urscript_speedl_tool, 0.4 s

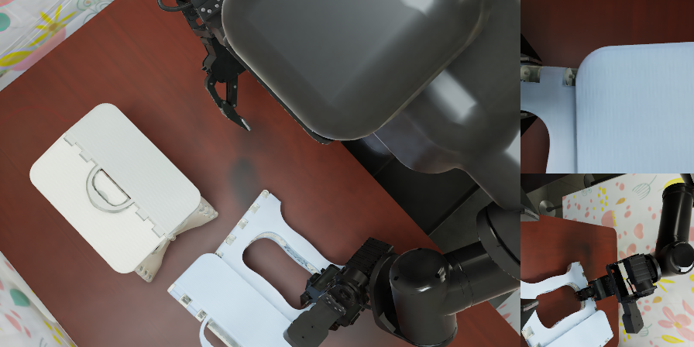R 12 915 258, 52 51 -69, -80 -1 -61, 74. L 100 1114 -36, -23 93 -28, -71 4 70, 40. Camera 1173, 0 98 18, 100 0 0

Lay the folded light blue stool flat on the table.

speedl(in_tool([0.000, 0.000, 0.000, 0.00, 0.00, 0.00]), a=5) # right
rq_move(78) # right
speedl(in_tool([0.011, 0.002, 0.078, -0.06, -0.60, -0.01]), a=5) # left
rq_move(255) # left
